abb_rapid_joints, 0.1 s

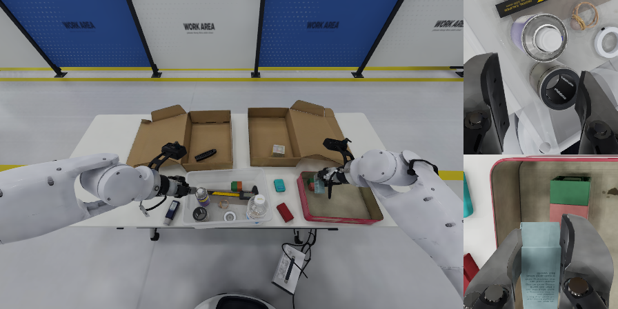R joints -51 -50 60 -82 -29 19 68, 524 -287 94, 38 23 -90, -2 -97 -26, 23. L joints -16 -37 35 -103 -24 12 -27, 456 172 155, 34 -41 -85, -40 -88 26, 45. Camera 214 24 682, 58 2 -82, 1 -100 -1
T_ROB_R: MoveAbsJ [-51.4,-49.7,59.7,-81.9,-28.8,19.3,68.5], vmax, fine, tool0;
T_ROB_R: g_MoveTo 22.5;
T_ROB_L: MoveAbsJ [-16.0,-36.6,35.0,-103.4,-24.4,11.9,-27.2], vmax, fine, tool0;
T_ROB_L: g_MoveTo 45.0;

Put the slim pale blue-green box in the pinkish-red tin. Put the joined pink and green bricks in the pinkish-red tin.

T_ROB_R: MoveAbsJ [-49.5,-48.8,56.8,-78.6,-31.9,15.7,69.6], vmax, fine, tool0;
T_ROB_R: g_MoveTo 18.5;
T_ROB_L: MoveAbsJ [-16.9,-34.9,36.7,-104.7,-22.5,15.0,-29.1], vmax, fine, tool0;
T_ROB_L: g_MoveTo 46.0;
